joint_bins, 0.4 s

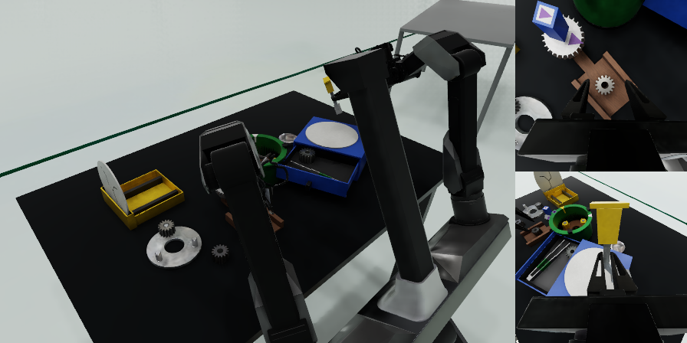R joints -20 78 -59 -11 60 -26, 418 -294 213, 64 65 -42, 71 -70 0, 10. L joints -35 88 -44 -13 3 18, 334 129 69, 43 -43 -80, -69 -73 2, 58. Camera -218 593 694, 61 -53 -59, -66 -75 0

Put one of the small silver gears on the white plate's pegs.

128 128 128 128 128 128 0 132 141 136 109 126 131 154
